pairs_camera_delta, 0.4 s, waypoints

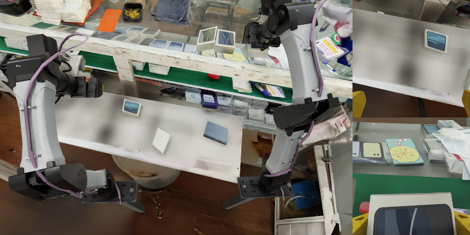R 297 -283 717, 13 -16 98, 99 13 -11, 65. L -315 -91 666, 1 3 100, 100 0 -1, 94. Camera 849, -1 -50 -87

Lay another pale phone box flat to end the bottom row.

R: position x=+11 y=-26 z=-16 rotation rx=+6.5 ry=+1.6 rz=+2.1 grip=-16 | L: position x=+0 y=+0 z=+0 grip=+1
